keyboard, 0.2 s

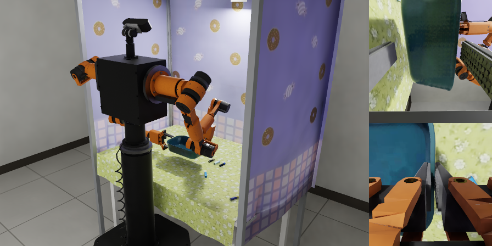R 103 819 1764, -18 97 16, 74 24 -62, 4. L -76 831 1911, 77 0 -64, -1 -100 -1, 72. Camera 938, 0 34 94, 100 0 0

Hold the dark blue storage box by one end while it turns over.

R> x3 L> d3 s2
